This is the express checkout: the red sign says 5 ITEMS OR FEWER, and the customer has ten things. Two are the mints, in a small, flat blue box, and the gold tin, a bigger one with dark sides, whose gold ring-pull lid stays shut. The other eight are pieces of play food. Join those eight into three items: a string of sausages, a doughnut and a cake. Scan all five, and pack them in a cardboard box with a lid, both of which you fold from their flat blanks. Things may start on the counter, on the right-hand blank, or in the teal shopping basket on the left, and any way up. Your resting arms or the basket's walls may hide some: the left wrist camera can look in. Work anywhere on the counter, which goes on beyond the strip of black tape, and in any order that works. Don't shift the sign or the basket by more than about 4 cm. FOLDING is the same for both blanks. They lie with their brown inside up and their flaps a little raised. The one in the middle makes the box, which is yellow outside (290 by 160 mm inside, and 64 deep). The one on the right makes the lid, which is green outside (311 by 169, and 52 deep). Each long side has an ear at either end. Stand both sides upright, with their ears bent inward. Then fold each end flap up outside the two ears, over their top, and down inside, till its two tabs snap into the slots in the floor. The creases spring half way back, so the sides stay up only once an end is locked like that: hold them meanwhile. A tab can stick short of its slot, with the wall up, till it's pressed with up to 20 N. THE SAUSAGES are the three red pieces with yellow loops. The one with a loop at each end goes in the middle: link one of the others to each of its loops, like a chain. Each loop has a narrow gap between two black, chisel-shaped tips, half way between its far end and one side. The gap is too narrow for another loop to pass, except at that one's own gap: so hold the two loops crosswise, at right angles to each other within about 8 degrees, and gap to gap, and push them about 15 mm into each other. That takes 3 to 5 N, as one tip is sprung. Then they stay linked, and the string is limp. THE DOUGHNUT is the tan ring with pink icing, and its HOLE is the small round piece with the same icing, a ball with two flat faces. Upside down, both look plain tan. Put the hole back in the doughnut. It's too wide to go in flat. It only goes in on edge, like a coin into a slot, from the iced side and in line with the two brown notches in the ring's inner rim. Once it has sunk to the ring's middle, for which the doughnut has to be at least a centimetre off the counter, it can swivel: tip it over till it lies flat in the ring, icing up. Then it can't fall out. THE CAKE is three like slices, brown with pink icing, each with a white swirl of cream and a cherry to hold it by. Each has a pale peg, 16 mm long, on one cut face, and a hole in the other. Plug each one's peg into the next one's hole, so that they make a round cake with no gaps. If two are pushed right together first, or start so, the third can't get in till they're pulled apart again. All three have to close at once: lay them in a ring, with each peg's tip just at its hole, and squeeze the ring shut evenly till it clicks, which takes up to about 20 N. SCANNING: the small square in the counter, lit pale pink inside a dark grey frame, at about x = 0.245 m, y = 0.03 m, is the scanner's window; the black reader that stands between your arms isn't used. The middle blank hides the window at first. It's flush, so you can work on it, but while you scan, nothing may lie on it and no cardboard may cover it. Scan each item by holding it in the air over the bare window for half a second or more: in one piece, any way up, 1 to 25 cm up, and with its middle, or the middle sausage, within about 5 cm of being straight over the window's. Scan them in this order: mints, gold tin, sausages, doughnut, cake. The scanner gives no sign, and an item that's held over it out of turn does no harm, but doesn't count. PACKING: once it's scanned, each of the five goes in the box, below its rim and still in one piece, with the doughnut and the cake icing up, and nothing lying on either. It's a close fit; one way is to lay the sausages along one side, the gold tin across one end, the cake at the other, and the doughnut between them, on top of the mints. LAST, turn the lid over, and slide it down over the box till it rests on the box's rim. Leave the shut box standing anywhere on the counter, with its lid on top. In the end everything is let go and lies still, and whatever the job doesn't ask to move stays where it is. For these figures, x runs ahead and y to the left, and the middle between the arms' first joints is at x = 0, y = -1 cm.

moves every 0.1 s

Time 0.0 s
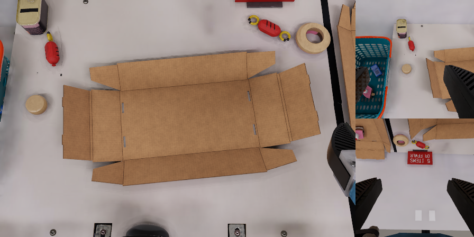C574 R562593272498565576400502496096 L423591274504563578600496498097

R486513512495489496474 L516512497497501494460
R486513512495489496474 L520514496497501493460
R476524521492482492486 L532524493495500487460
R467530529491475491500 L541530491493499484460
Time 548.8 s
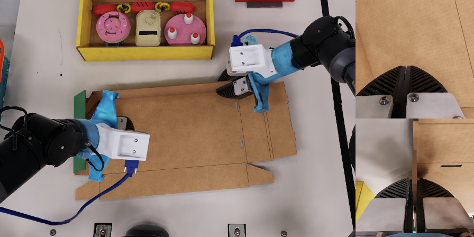C574 R522668315438578493510499400002 L472660286531592524480531407000

R501501515500511499499 L500500500500500500500
R501500515500511499499 L499501498
R501500516500511499499 L499501496
R501500515500511499499 L498502495
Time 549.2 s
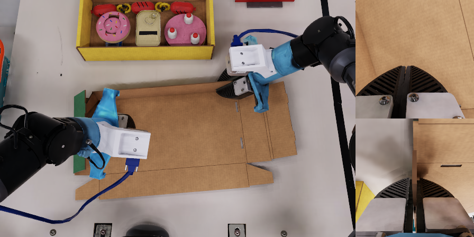C574 R522668315438578493510499400002 L472659287532591526480533408000

R501500515500511499499 L498502494
R501501515500511499499 L498503494
R501500515500511499499 L498503494
R501500515500511499499 L498503495
R501500515500511499499 L499501498499500500500
R501500515500511499499 L500501499
R501501515500511499499 L500502498
R501501515500511499499 L499503497
R501500515500511499499 L498503495
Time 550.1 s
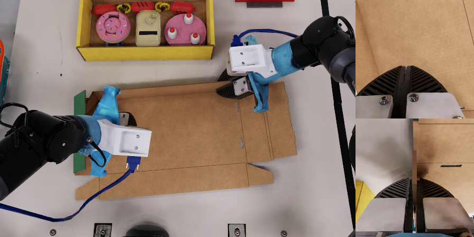C574 R522668315438578493510499400002 L473659288532591526480534408000

R501500515500511499499 L497503495
R501500515500511499499 L497503495
R501500515500511499499 L497503495
R501500515500511499499 L498503495
R501500515500511499499 L498503495
R501500515500511499499 L498503495
R501500515500511499499 L498503495
R501501515500511499499 L498503495
R501500515500511499499 L498503495
R501500515500511499499 L498503495
R501500515500511499499 L498503495
R500499508499509499499 L498510496
R500498501499506499499 L499517497
R500498502499504499499 L500523499
R501497507499503499499 L500525501
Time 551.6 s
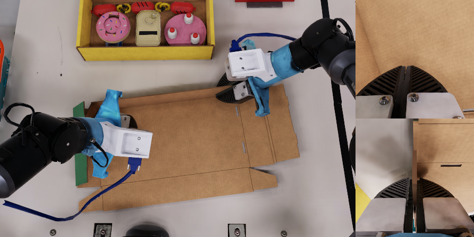C574 R522668311439578488515497401002 L473663288532591525480532407000

R501498512499507499499 L500520501
R501498517500509499499 L499515501
R501498521501512499499 L499512500
R501498522501512499499 L499511499
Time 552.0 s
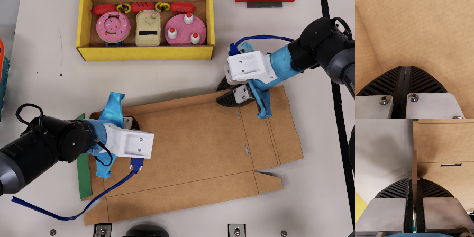C574 R522668309440578485519496402002 L473667288532591526480533408000

R501498522501512499499 L498509499
R501498522501512499499 L497509497
R501497520501512499515 L497509495
R501495518501512499515 L496509495
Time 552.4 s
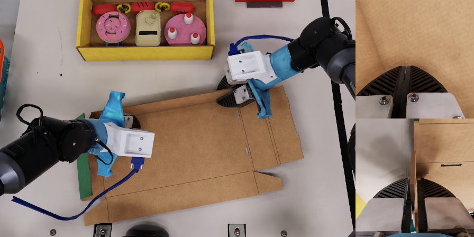C574 R522668309440578485519496402010 L474667289533590527481534408000

R501494516501512499510 L496509495
R501493515501512499500 L496509495
R488490515502512499500 L496509495
R474487516502511500500 L496509495
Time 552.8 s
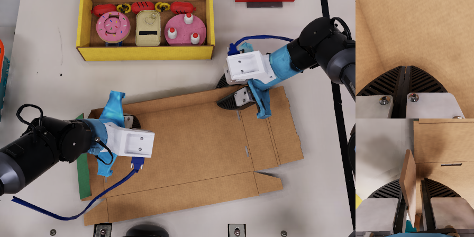C574 R521669309441579485519495402016 L474667289533590527481534408000

R461485516502511500500 L496509495
R453484517502511501500 L496509495
R450483519502512502500 L496509495
R449483521503513503500 L496509495
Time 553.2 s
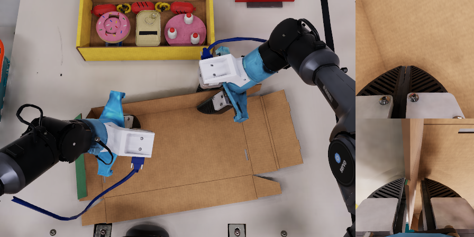C574 R509669306444581482521492402016 L474667289533590527481535408000

R458483522504513504500 L496509494
R456483523504514504500 L496509494
R455482523503514505500 L496509494
R456482523503514505500 L496509494
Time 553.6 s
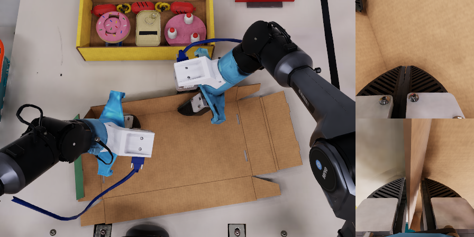C574 R499669305445581482521493403016 L474667289533590527481535408000

R468482523503514505500 L496509494
R478482525503514505500 L496508494
R484482529503514505484 L496508493
R485482531504513506484 L496508493
